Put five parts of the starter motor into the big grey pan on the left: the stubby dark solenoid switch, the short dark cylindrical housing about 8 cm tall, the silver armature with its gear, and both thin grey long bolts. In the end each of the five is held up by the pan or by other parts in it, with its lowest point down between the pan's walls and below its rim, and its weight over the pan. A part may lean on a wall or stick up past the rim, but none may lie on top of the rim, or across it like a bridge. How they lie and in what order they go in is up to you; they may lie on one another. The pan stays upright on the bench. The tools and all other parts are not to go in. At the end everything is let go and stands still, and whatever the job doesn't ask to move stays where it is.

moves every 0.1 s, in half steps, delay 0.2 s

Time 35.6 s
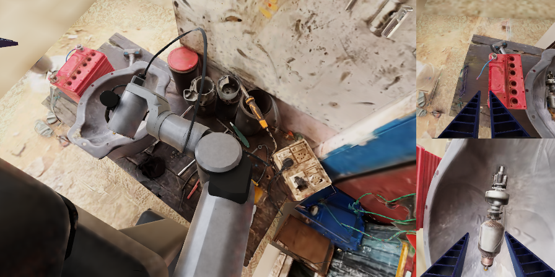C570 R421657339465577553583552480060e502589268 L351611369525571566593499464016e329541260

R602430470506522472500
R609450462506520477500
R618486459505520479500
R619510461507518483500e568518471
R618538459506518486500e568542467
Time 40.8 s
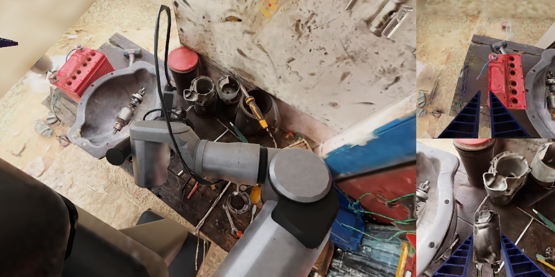C570 R466647323501575566600499499042e524581260 L351611369525571566593499464016e329541260

R376492553495460491490
R379518554496460488490
R405556538495462487490e418530520
R430572530501464488490e438542510
R466578513500474491490
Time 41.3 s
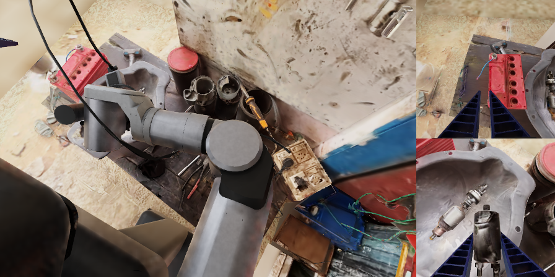C570 R436648334485579559593492535042e505581269 L351611369525571566593499464016e329541260

R487568505503482492490
R502550504503488494490
R499538498501490497490
R499524503502494499490
R498516501502496499490
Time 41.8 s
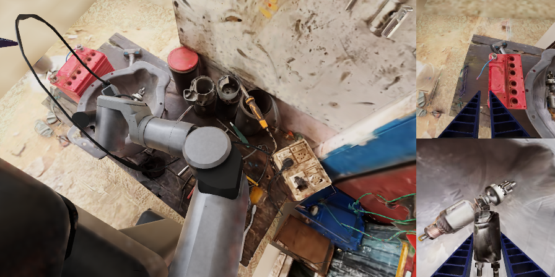C570 R429665336479581556584485553041e497589269 L351611369525571566593499464016e329541260

R494506501
R492500502
R489496501503496501514
R491496500501498502512
R491496500501498502510
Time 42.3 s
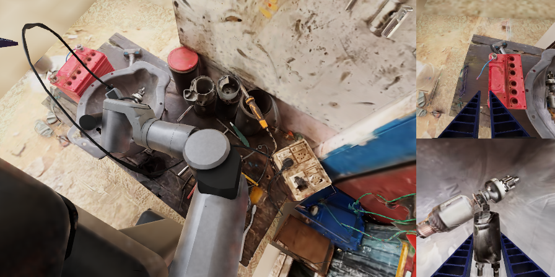C570 R430668336480581556582484554042e497591269 L351611369525571566593499464016e329541260

R497498499
hold
hold
hold
hold
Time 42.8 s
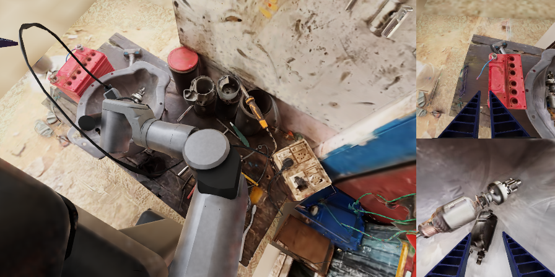C570 R428668336478580556582484555052e498590269 L351611369525571566593499464016e329541260

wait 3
R500486487498500501500
R500472473494500501500
R501446454488502504500
R505426441487502505500
R528412436485502506500
R547408430484502508500
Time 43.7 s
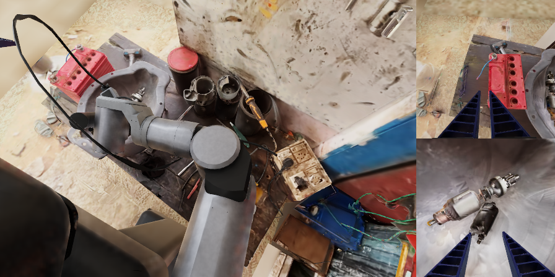C570 R430660329478583551583488555052e502586269 L351611369525571566593499464016e329541260

R574434430488502506500
R591466423489502506500
R602500418489502506511e609522432
R602516418492502506511e606534418
R602528418494502505516
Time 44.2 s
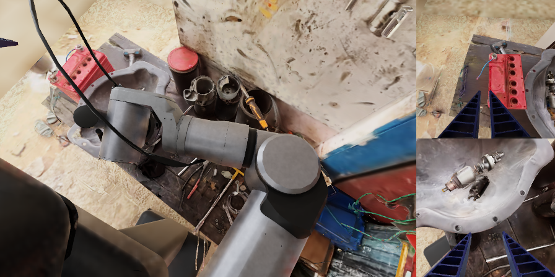C570 R452645308475588541585499553057e527577257 L351611369525571566593499464016e329541260

R601530421495502503512
R601534421495502503517
R601534421495504503512e568506370
R603534420494504501516e555496363
R601532421496504502512
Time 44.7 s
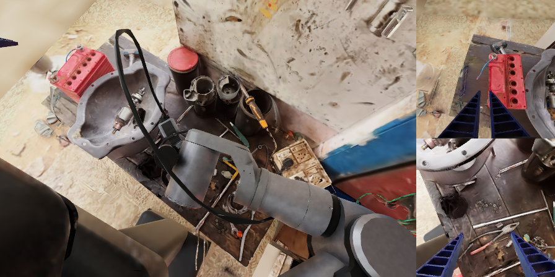C570 R478652290474589538586503551081e548579233 L351611369525571566593499464016e329541260

R601532421496506502512
R602534418496506500507
R600532414497508499500
R596532412499510498500
R579526418501510497500
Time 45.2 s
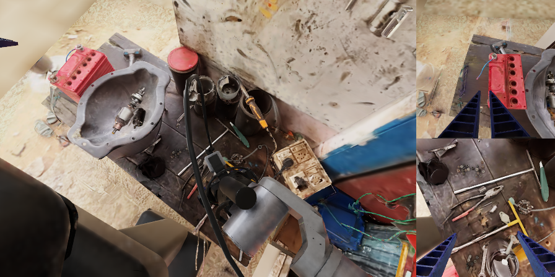C570 R505660270476590537587503548101e556569198 L351611369525571566593499464016e329541260

R566522427503512496500
R543516448501508497500
R525512462500506500500
R512506485
R504504491
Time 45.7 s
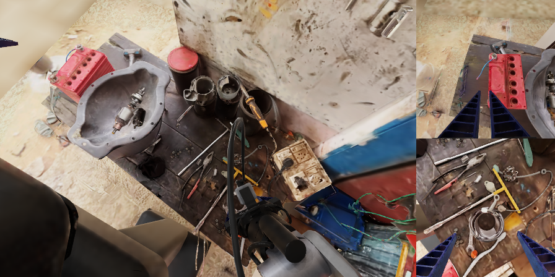C570 R523665253481589541591500541101e550554181 L351611369525571566593499464016e329541260

hold
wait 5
R497514504
R494528505
R491552509
R493568513498498501500
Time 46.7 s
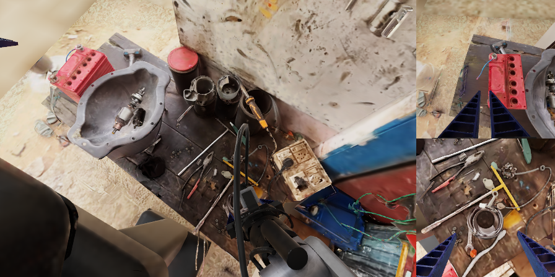C570 R523667252482589542591500541101e550555181 L351611369525571566593499464016e329541260

R492568511
R497562511
R496546509
R498532505
R501516502499500498460
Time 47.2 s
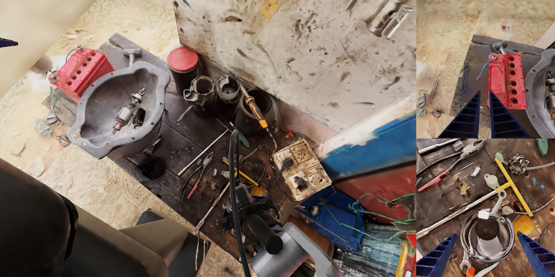C570 R521683256481589541591500542101e554570187 L351611369525571566593499464016e329541260

R502506499499500498460
R501500502500500500460
R498500501501500502460
R498500501501500502460
R498500501500500500460
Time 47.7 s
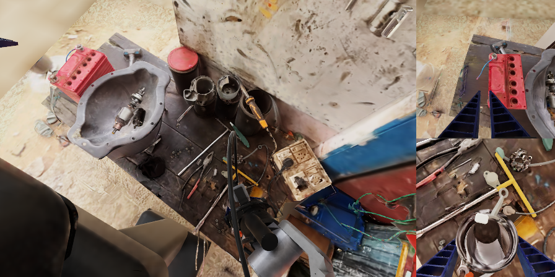C570 R521685256482590541591500542079e555573188 L351611369525571566593499464016e329541260

hold
hold
hold
R501482506498502496490
R505462509497502495490
R495428530495500491490
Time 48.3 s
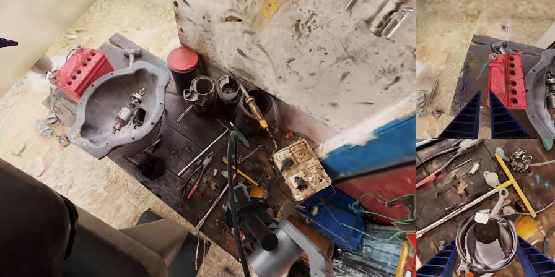C570 R521685255482590540591500541079e555573189 L351611369525571566593499464016e329541260

R484406547491500487490
R451402575490502485490
R430408591488504481490
R411416598497502477490
R410426596504506473490
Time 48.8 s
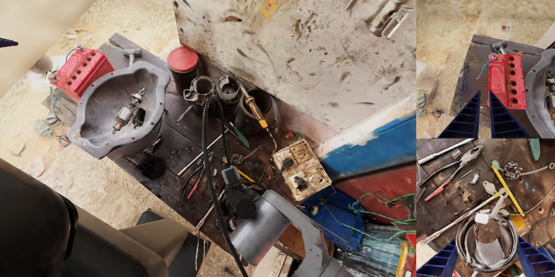C570 R513666265495597525593496536079e552574206 L351611369525571566593499464016e329541260

R402432585508508471490e412538704
R402432580508508469490e378506694
R401434574509508470490
R405432574512510471490
R402436571511506483490
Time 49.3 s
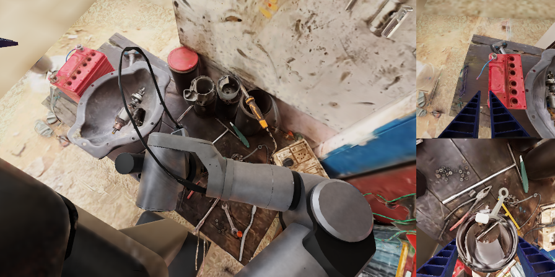C570 R489652283519595526592474529079e536583250 L351611369525571566593499464016e329541260

R399440575512502494490e384436554
R401454578516496510490e428448526
R402464580519490524490
R421474568517490527490
R429480559515490528490
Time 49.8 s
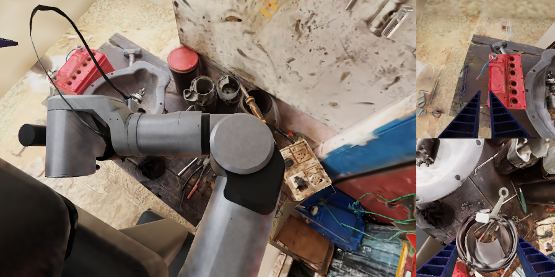C570 R458639302519591537592470527079e507572269 L351611369525571566593499464016e329541260

R436488554513490529490e510492497
R434492555514490531490e512498496
R440492558517492529490
R437496557516492530490
R436498554515492528490
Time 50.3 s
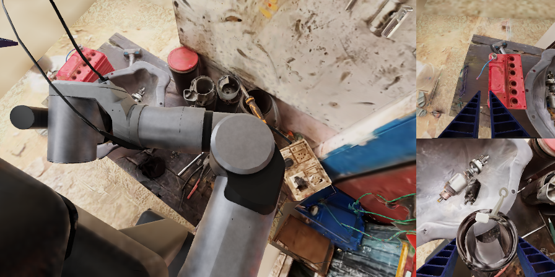C570 R441638314492588546594491534079e507573269 L351611369525571566593499464016e329541260

R436500554516494530490
R422510563518492538490
R408518575518492547490
R413532570516494548490
R424542566514496545490
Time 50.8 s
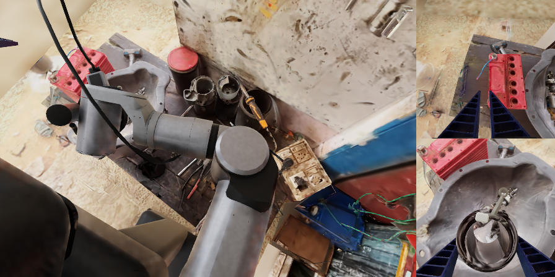C570 R418642330458571556588518543079e506587267 L351611369525571566593499464016e329541260

R449546549508496532490
R467540537503498523490
R483528527504500516490
R487520518504498512490
R490510512502498508490
